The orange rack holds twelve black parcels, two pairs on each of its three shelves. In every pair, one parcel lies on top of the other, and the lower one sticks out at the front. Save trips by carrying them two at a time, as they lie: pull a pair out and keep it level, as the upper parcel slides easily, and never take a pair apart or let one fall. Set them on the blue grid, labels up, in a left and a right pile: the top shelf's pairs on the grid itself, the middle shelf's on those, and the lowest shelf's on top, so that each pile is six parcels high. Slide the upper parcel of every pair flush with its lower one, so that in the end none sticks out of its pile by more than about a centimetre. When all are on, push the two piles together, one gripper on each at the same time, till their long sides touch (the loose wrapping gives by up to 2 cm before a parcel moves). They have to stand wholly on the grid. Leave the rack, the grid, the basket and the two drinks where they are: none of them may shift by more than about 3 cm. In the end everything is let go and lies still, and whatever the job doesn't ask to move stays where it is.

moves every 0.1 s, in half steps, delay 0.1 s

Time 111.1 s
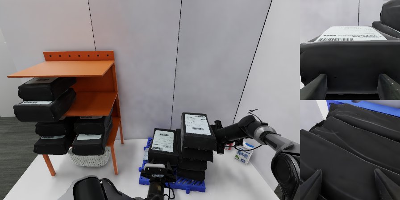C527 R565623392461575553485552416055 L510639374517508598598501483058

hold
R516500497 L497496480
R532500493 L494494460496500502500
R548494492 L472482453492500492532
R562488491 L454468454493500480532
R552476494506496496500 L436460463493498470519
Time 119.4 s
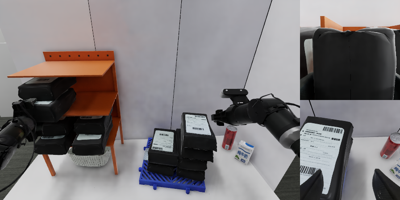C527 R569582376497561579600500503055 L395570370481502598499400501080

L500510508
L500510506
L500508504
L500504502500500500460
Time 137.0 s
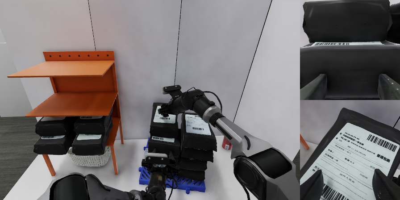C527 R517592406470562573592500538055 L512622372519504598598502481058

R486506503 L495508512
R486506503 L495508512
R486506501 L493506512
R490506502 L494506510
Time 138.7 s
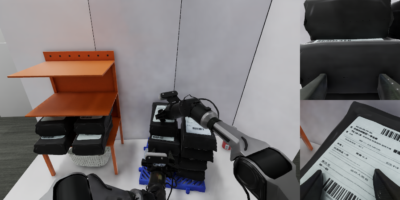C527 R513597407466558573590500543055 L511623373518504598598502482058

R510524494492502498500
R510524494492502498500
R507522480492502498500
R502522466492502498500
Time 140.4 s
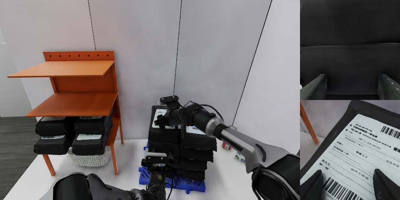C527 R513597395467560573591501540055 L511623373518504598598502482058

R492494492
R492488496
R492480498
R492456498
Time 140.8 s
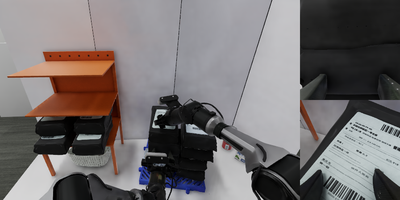C527 R513597394468562572592500540055 L511623373518504598598502482058

R492430500
R490436500
R492456500506498502500
R492478500
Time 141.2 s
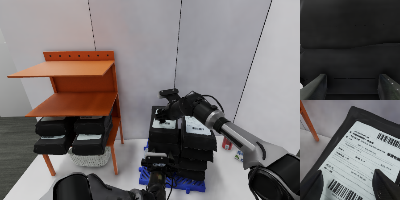C527 R513591394469563571592500540055 L511623373517504598598502483058

R492484500
R492484502
R490484502
R492484502
R494486502
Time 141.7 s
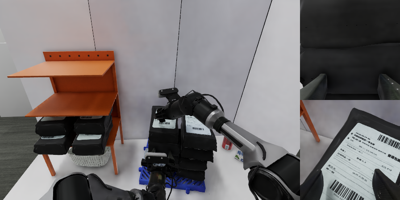C527 R512589394468562571591500540055 L511623373517504598598502483058

R498492502
R500496502
hold
hold
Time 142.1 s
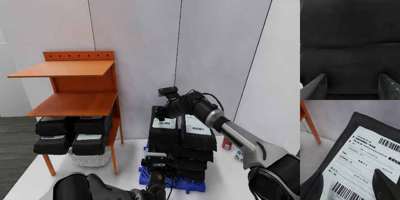C527 R512588394468562572591500541055 L511623373517504598598502483058

R522486493502504500500 L499496480
R545472486502508500500 L494492462
R567462479502512502500 L484490461498500492532
R583456474504516502500 L477486467499500484532
R589458472502518502500 L471486475497500478519
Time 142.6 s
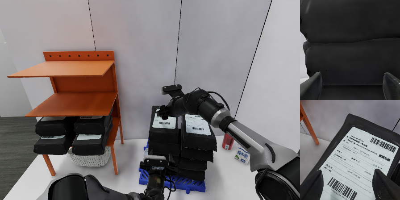C527 R518583391470560574593500537055 L509623369517505598598500482087

R589464470502518502500 L463486478495500474500
R591466470500520500500 L457486478493500470500
R591470470500520500500 L453484478493500468500
R591470470502520500500 L449482480493500468500
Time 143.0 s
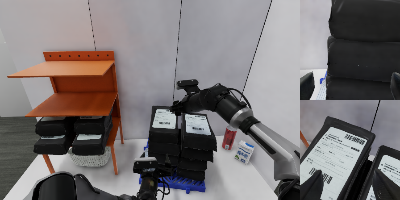C527 R531577387476558578596501529055 L502622365517507598598485484089

R593470470502520500500 L449482482496500466500
R594470468502520500500 L449484482496500466500
R592472468502520498500 L449484484496500466500
R590472466502520498500 L447484484495500468500
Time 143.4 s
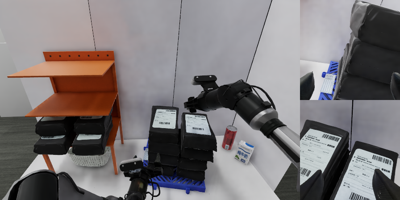C527 R546571383484556581598501518055 L493621363517509598593467486089

R588472466502518498500 L449484484495500468500
R590474464504520498500 L449486482495498468500
R588474464504520500500 L449488482496498466500
R586474464504520500500 L449488482496498466500
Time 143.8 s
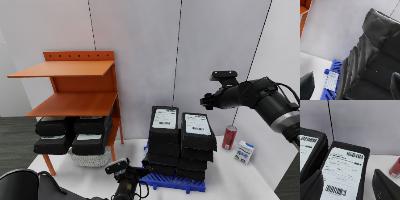C527 R560565379494553585600499508055 L484619360517510598586451490089

R584474464504520500500 L447486484496498466500
R584474464504522500500 L447486484498498466500
R584474464504522500500 L449488484497498468500
R584474464506522500500 L449490482497498468500
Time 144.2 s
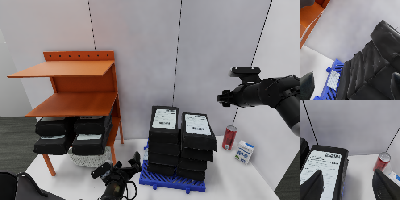C527 R574560375504550586600499496055 L475618357516510598576435494089

R584470462506522500500 L447488482498498466500
R576470463508520500500 L449488482497498468500
R549480474504514500500 L441486479498496462500
R523488483502506500500 L433488477498496458500
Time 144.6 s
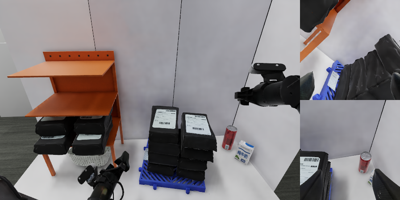C527 R586556370513547587599500485055 L466616355515509598562422498089

R509494488 L427490475498496454500
R504498490 L427490473498496452500
R504496490 L427488473500494452500
R504498490 L429490473500494454500
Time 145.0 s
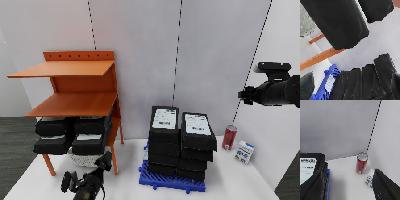C527 R586556370514547587599500485055 L453615351512507599539408502089

R502498492 L453492480501496468500
R500498496 L459492482501498472500
L461494482503498472500
L461494482503496472500
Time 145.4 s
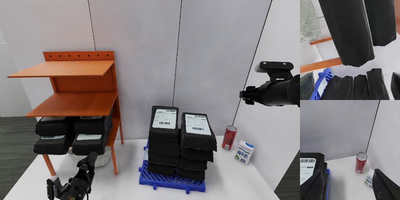C527 R587555369514547587599500484055 L445614348510505599523403503089

L475496487501498480500
L478494489503498484500
L478494489503498486500
L480498489503500488500
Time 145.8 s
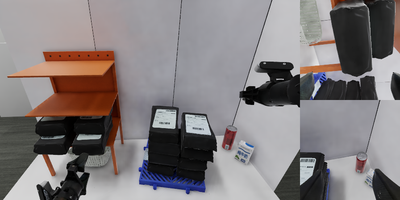C527 R587555369514547587599500484055 L440613346507504600511401503089

L482496489503500488500
L486498489502500490500
L486496491502500490500
L484496491502500490500
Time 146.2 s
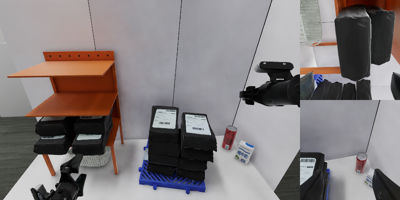C527 R587555369514547587599500484055 L437613345506503600504400503089

L488496491502500492500
L496500494
hold
hold
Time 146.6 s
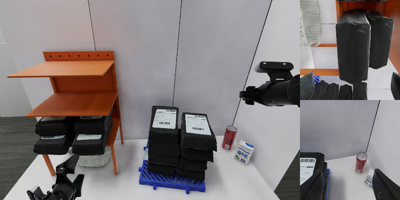C527 R587555369514547587599500484055 L435613344505502600500400502089

hold
hold
hold
hold
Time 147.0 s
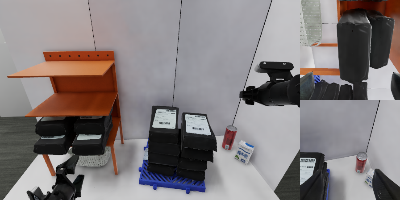C527 R587555369514547587599500484055 L435613344505502600500400502089

hold
hold
L503494520500498500500
L506492540500494500500
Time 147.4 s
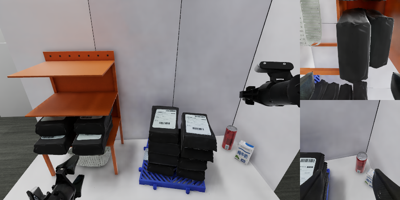C527 R587555369514547587599500484055 L435612344505501600500400501089

L509492564500492500500
L512498579498492500500
L510502585496492500500
L508508582496492500500
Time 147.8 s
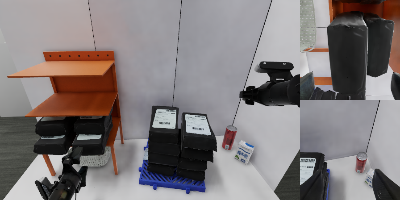C527 R587555369514547587599500484055 L436610355500500600500400500089

L505510558496494500500
L504510550
L502510548
L504508540
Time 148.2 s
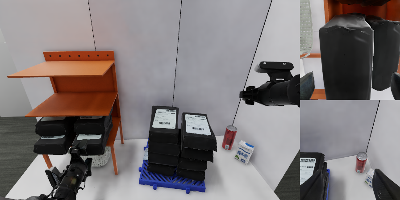C527 R587555369514547587599500484055 L436611364497500600500400500089

L504508534
L505508530
L503508526
L503508520
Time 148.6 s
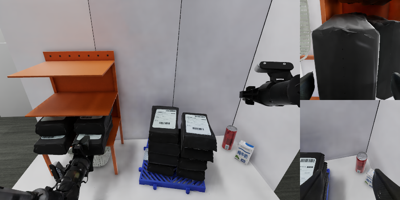C527 R587555369514547587599500484055 L436611368497500600500400500089

L503508512496502500490
L504508510496502500490
L504508508496500500495
L504508508
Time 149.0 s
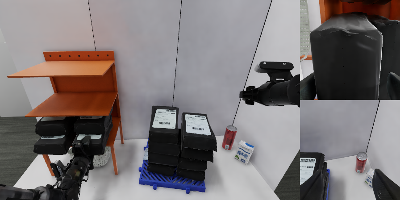C527 R587555369514547587599500484055 L436611369497501600500400501080

L504508508
L500506506
L498504502498500500460
L498502500500500500460
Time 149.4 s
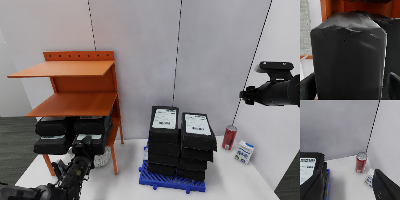C527 R587555369514547587599500484055 L436612370498502600500400502073

L500502500500500500460
L500500500500500500460
L500500500500500500460
L500500500500500500460
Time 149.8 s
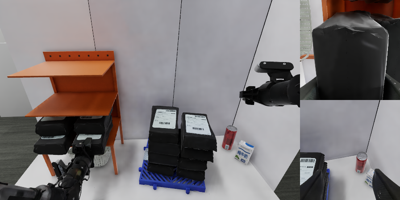C527 R587555369514547587599500484055 L436612370498502600500400502062

L500488498
L500476494
L500470494502500500490
L498466494
L498470496
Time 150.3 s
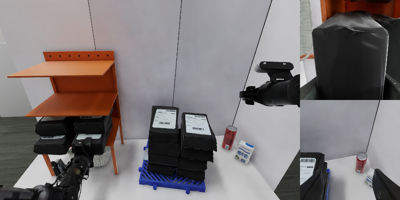C527 R587555369514547587599500484055 L436611370498504600500400504062

L500472496506500500490
L500474498508500500490
L500474498508498500490
L500474498508498500490
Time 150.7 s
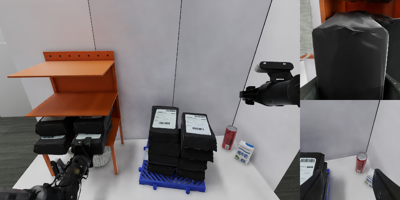C527 R587555369514547587599500484055 L436611369498505600500400505062

L500474498508500500490
L500476498508500498490
L500478500508500498490
L500480500508500498490
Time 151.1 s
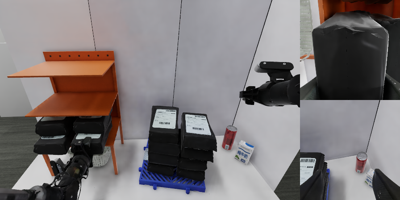C527 R587555369514547587599500484055 L436611369497505600500400505062

L500482500506500498490
L500486500
L500490502
L500494502
